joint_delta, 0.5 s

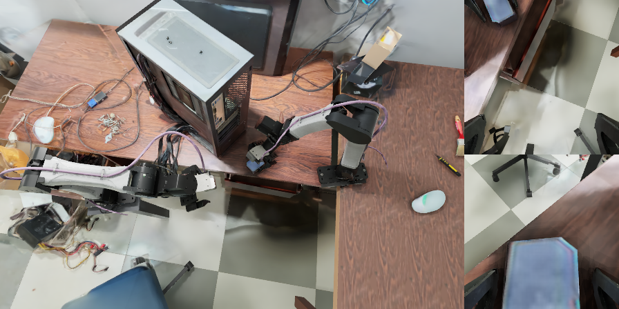R joints 59 109 46 -6 -40 -57, 85 -125 8, -41 57 -72, 83 56 -2, 76. L joints -99 88 66 -35 -8 -14, -35 82 164, 5 -56 -83, -99 -13 2, 89. Camera -192 -10 959, 32 -2 -95, -10 -99 -1

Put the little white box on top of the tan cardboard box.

R499499498500499499458 L500500500500500500501
